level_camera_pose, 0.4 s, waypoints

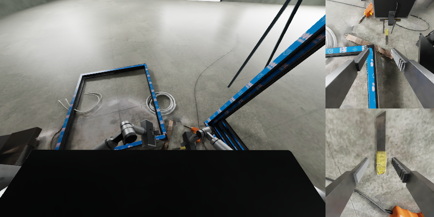R 176 928 227, -19 98 -3, -16 0 99, 48. L -16 724 245, 53 84 9, 17 1 -99, 47. Base. Camera 946, 0 82 57, 100 0 0
R544732307481598497484500599048 L496681311553584509517501401047 B500500500

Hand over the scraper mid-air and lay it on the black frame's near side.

R544733307481598497484500599048 L496681311553584509517501401046
